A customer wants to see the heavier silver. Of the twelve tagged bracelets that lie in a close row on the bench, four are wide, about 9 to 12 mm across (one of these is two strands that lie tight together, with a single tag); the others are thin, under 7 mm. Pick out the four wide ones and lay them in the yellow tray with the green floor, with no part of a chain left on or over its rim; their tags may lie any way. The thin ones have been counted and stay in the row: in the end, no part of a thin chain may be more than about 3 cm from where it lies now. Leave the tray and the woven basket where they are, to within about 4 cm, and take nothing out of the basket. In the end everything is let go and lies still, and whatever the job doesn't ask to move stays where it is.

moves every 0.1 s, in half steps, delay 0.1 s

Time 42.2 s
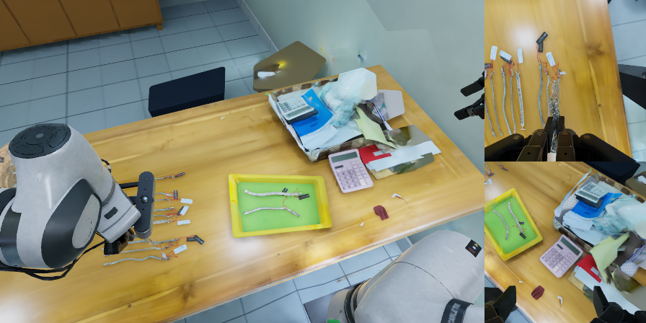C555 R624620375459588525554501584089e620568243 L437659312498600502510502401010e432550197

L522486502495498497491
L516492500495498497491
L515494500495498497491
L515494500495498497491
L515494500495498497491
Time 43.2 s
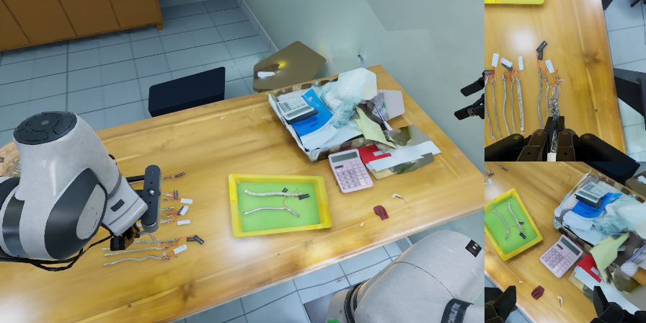C555 R624620375459588525554501584089e620568243 L441656312500600500511500401010e432550198

L496502501
L496500501
L496498501
L496498501
hold
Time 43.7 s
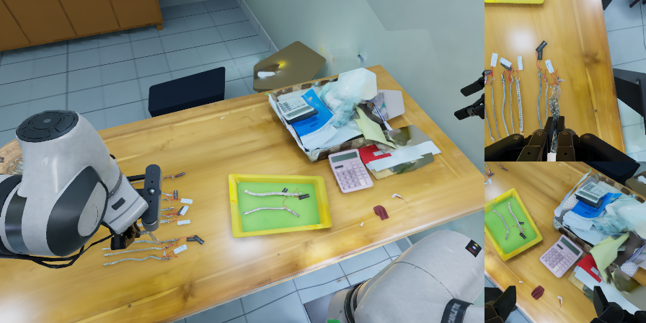C555 R624620375459588525554501584089e620568243 L440656312500600499511499401010e432550199

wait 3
L508500502
L517500505
L540500513
L558500522500502500491
L588502534500504500491
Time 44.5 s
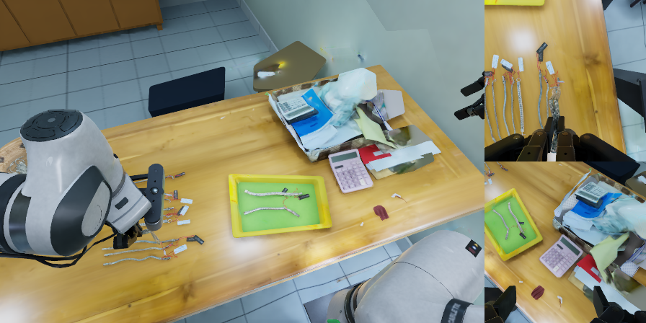C555 R624620375459588525554501584089e620568243 L442656313500600500511500401010e433549200

L611504542
L641506554501506498491
L659510564501506498491
L673512572501506498491
L682514577499506496491
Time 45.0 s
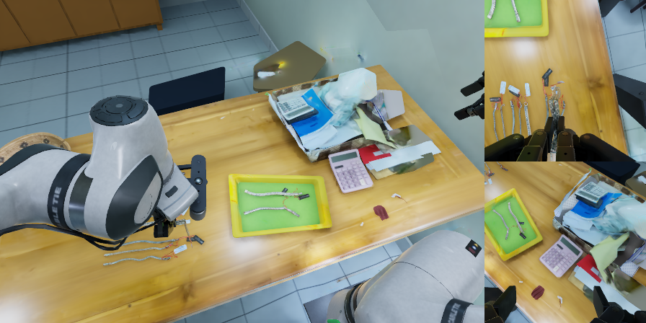C555 R624620375459588525554501584089e620568243 L463654319498600500507500400010e434547210

L686514580499506496491
L685514582499506498491
L682516585500508500491
L682516587500508500491
L684516586500508500491
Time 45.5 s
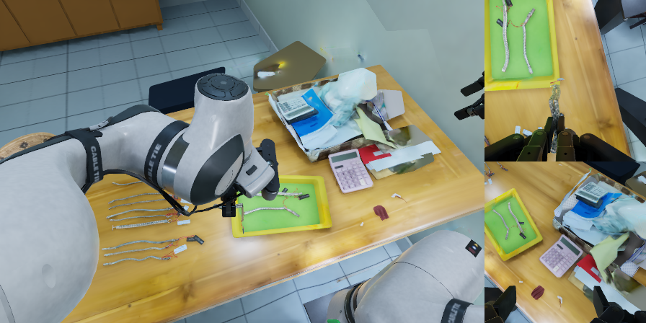C555 R624620375459588525554501584089e620568243 L496654329500600500502500400010e439545232

L683518583500506500491
L682518579498506501491
L681520574498506501491
L672520570497506503491
L663522565497504503491
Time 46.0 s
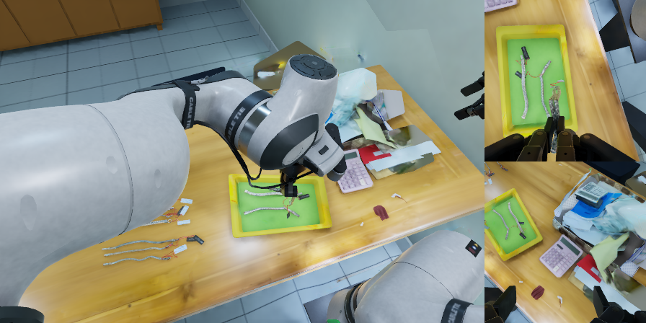C555 R624620375459588525554501584089e620568243 L529654341501600501496501400010e446553259

L642524556499504504491
L624526547
L593534539
L569540530503502505491
L535550524503502505491
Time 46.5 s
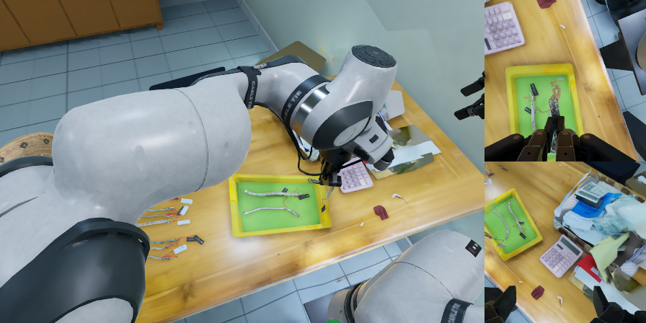C555 R624620375459588525554501584089e620568243 L553657347502600498494498400010e457566275

L509560519504500507491
L476572512504500507491
L454582509507500506491
L431596503507500504491
L410608497508502502491
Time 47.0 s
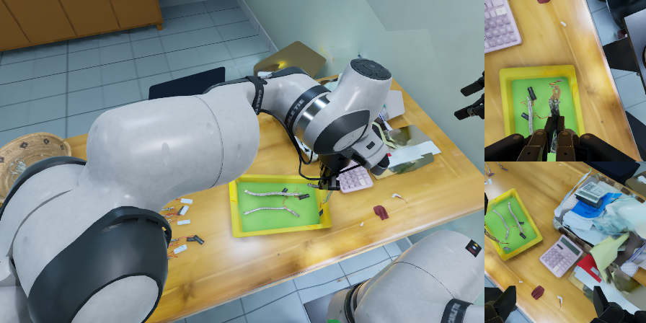C555 R624620375459588525554501584089e620568243 L552666348501600496494496400010e459570279

L392614492510504503491
L381614487510504503491
L380612483510506503491
L383608482510506503491
L392602480512506503491
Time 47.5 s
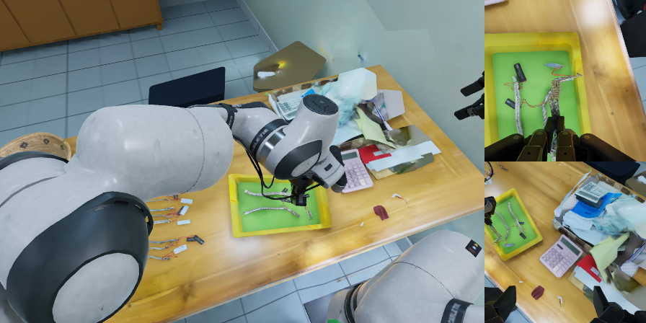C555 R624620375459588525554501584089e620568243 L536687348501600495496495400010e453569281

L398598479512508503491
L412588481510508503491
L422578482508508502491
L438562486508508500491
L449554489508508500491
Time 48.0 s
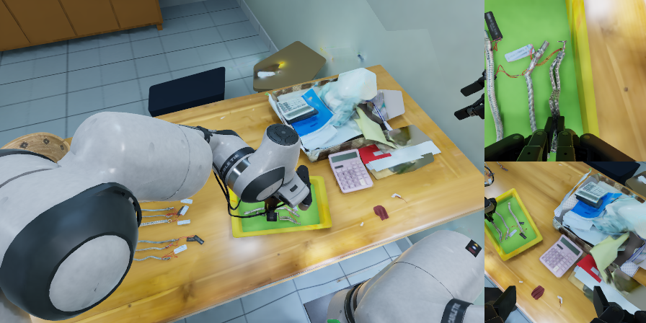C555 R624620375459588525554501584089e620568243 L519705346500600496496496400010e449568282

L463544490508508500491
L473536491506508500491
L486526492506508500491
L491520494506508500491
L495516497506508500491
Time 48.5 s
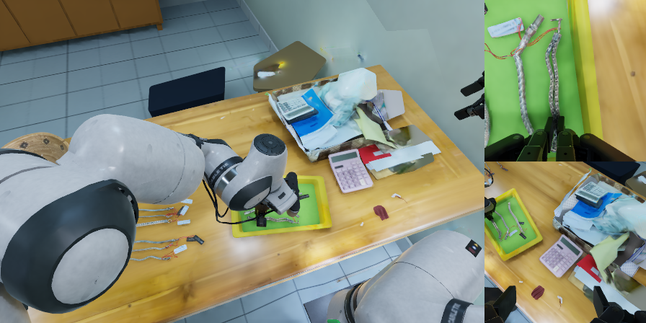C555 R624620375459588525554501584089e620568243 L514710345499600497496497400010e448569283

L497514497506506500491
L497514497506506500491
L497514497506506500491
L497512495504506499491
L497508495
L501504498
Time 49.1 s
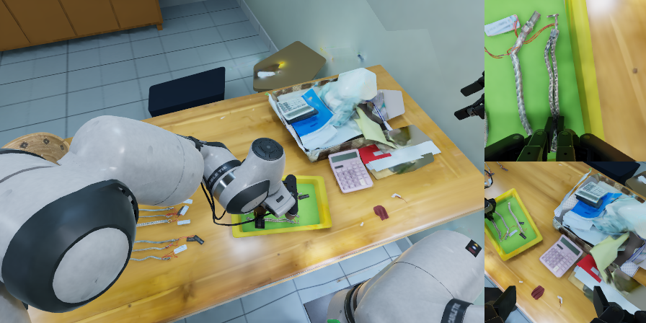C555 R624620375459588525554501584089e620568243 L513711345500600499494499400010e448569283

hold
hold
hold
hold
L499496502
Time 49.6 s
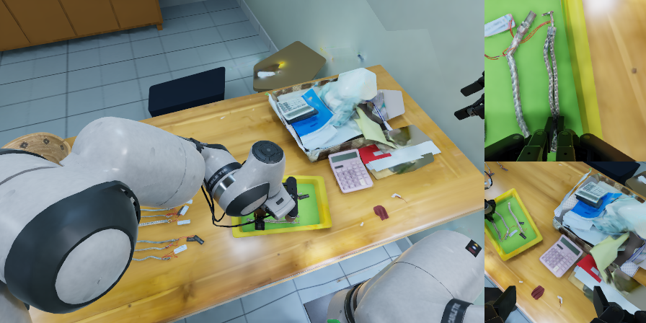C555 R624620375459588525554501584089e620568243 L513712344500600499493499400010e448569283

L499496502
L499496502
L499496502
L499496502
L499494502500498500514
L499494502500498500513
L496474501500498500513
L492456498
L470430494500496500500
